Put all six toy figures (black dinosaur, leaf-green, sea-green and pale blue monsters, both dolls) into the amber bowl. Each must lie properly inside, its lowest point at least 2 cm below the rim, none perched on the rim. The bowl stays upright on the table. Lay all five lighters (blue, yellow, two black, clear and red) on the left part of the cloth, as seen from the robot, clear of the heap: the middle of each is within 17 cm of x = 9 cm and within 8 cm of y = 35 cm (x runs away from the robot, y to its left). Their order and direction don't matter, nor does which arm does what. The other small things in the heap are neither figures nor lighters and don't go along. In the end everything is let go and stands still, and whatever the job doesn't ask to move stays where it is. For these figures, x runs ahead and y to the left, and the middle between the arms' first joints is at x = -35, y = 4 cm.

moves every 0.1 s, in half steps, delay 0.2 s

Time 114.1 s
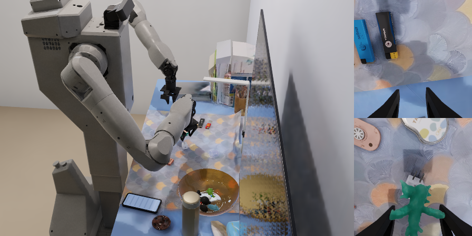C534 R514812655497600506577499564051e476756551 L493805727500600500406500534031e434699803

R564464363494470484490
R556470364493470487490
R555474366493468487490
R557478366493468487490
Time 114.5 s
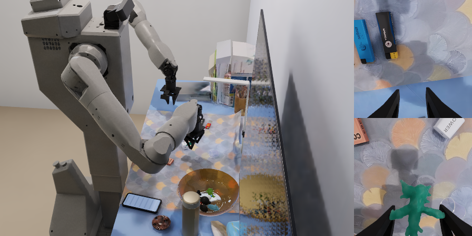C534 R524806631503600503560496580051e474743532 L493805727500600500406500534031e434699803

R554482362493468489490
R554488362493470489490
R554490362493470489490
R554500362493470489490
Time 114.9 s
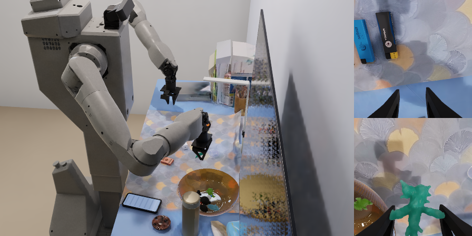C534 R534802606511599501537495593051e467732517 L493805727500600500406500534031e434699803

R552506362493470489490
R547528371493470491490
R540544381493472491490e459496474
R527564411493476493490e471512489
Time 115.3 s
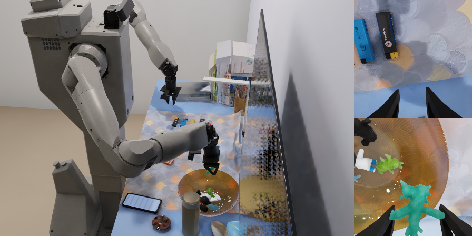C534 R545803581520598501513496599051e459724506 L493805727500600500406500534031e434699803

R510582441496478496490
R497580474498484500490
R495568490498492500490
R498544502
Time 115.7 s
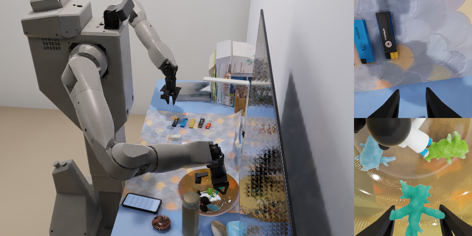C534 R552814563526596501497500600051e453725504 L493805727500600500406500534031e434699803

R501532506
R502516504500500500514
R503506506500500500514
R500502502500500500513
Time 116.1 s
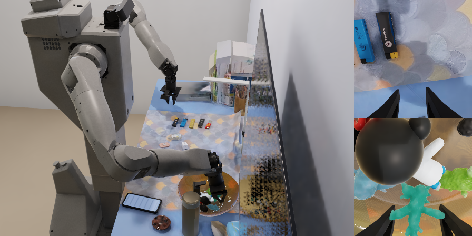C534 R550823563525597501494501600051e453728505 L493805727500600500406500534031e434699803

hold
R498502502
hold
hold
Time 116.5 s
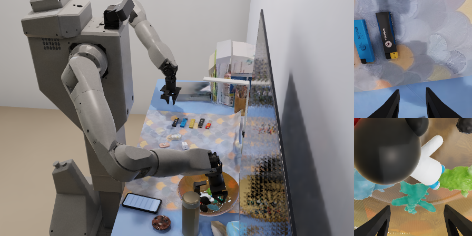C534 R551823563525597501494500600063e454728505 L493805727500600500406500534031e434699803

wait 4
R500486502
R498474502
R494446501500500502500
R490422499500502504500
R474400499501506506500
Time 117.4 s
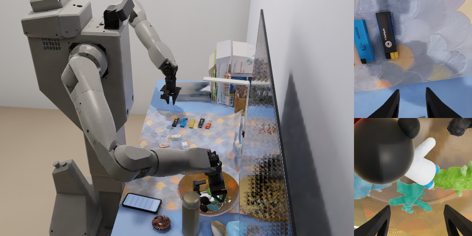C534 R549822565524597501494500600063e453727505 L493805727500600500406500534031e434699803

R452392505499508508500
R413416517501508510500
R392440521501506510500
R375470521499508512500
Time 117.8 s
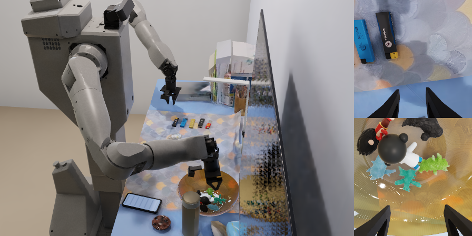C534 R542804566519598501498500600063e449721500 L493805727500600500406500534031e434699803

R368492522499508514500
R372500525501508514500
R376502525501508514500
R395500517499508512500
